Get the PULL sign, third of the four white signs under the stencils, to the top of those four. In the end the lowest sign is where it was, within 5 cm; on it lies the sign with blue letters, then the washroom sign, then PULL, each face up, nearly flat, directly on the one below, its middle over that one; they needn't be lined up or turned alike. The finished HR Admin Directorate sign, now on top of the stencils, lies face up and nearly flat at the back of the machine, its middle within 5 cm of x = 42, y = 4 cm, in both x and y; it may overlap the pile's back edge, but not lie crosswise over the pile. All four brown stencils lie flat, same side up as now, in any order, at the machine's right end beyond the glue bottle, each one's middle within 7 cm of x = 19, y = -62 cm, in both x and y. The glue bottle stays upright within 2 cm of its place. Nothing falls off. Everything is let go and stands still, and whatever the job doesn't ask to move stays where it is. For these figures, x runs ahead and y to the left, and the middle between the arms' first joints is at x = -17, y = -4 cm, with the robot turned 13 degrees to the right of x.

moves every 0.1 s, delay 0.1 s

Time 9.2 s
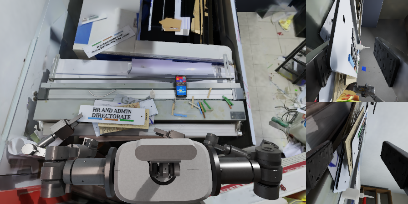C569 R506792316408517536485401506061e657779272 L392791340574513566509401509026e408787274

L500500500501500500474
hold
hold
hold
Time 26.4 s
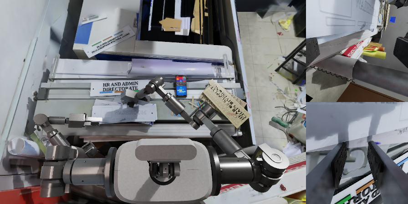C569 R456805367447584505416446506026e562753321 L418796332591542508542409503094e396787271

R500499499 L500500496500499499500
R500500498 L501500492500498498500
R500500498 L501500488500498497500
R500500497 L501501485500497496500
R500501498 L501503489500498497500e501502483
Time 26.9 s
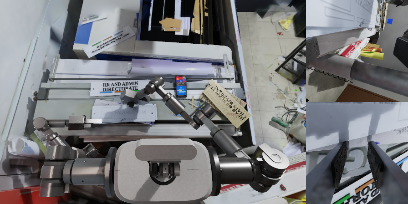C569 R455804367446584505416446506026e562754321 L419796327592538511537407505094e397787268

R500502499 L500504495500499498500e497501489
L499502499
hold
hold
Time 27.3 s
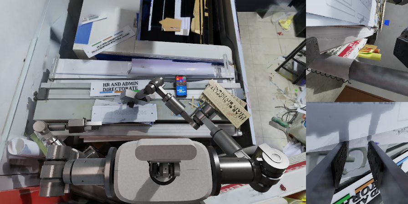C569 R455805366446584505416446506026e563754321 L419797326593536512536407505094e397788265

hold
L500500501
R500500499 L500500502
R500500498 L500500504501501500500
R500501498 L499500506501502500500
R500502499 L498499509500503500500
R500502499 L496499512500505500500
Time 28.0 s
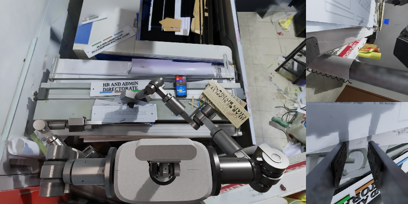C569 R455805366446584505416446506026e563754321 L419797328593535510535406503094e395787267

L496499510500504500500
L497499508500503500500
L499499505
Re503498504 L499499503
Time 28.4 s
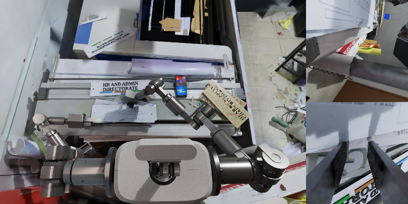C569 R455805366446584506416446506025e563754321 L417797331593535505535406502094e392786272

Re503498504
hold
hold
L500500503
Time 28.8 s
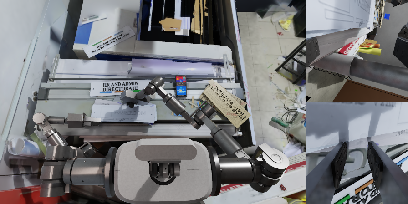C569 R455805366446584506416446506025e564754322 L417797331593535505535406503094e392786272

L500500503501501501500
L500500503
L499500504
L499499503
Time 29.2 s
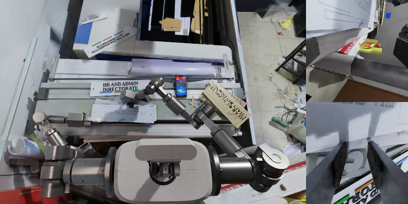C569 R455805366446584506416446506025e564754322 L417797332593536504536407502094e391785273

L500499503501501500500e493499499
L500500503e492498499
L499500504
L499500504501501500500
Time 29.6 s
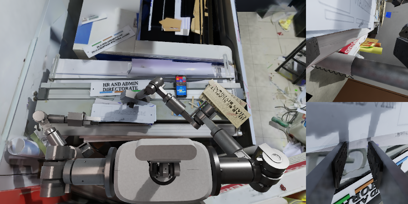C569 R455805366446584506416446506025e564754322 L416797333593536503536407502094e389785273

L499500504
L499499504
L500499504501501500500
L500500503
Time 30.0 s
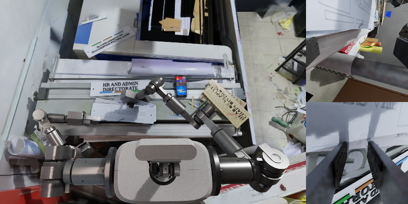C569 R455805366446584506416446506025e564754322 L416797334593537501536407502094e388785274

L500500500500500500500
hold
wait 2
L498499504
R501501498 L496498507501501500500
